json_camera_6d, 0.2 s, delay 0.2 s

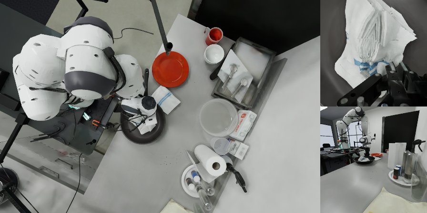R -92 72 1033, -12 27 96, 46 -84 29, 11. Camera 1080, 0 -4 -100
{"arm": {"position": [-0.092, 0.072, 1.033], "rotation": [-0.880, -0.475, 0.024, 0.461, -0.838, 0.292], "gripper": 0.011}}

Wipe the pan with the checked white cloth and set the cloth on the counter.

{"arm": {"position": [-0.101, 0.074, 0.924], "rotation": [-0.881, -0.472, 0.026, 0.456, -0.833, 0.314], "gripper": 0.000}}
